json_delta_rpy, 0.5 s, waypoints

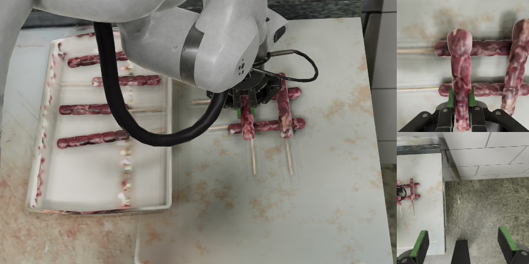R 350 -315 550, 48 1 -88, 0 -100 -1, 91. L 491 44 49, -2 -1 -100, 10 -100 1, 19. Camera -8 5 856, 48 14 -86, 6 -99 -12

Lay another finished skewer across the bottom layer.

{"left": {"position": {"x": 8.9, "y": -2.3, "z": -4.8}, "rotation": {"roll": 0.6, "pitch": -0.9, "yaw": -0.3}, "grip": 0.00}}
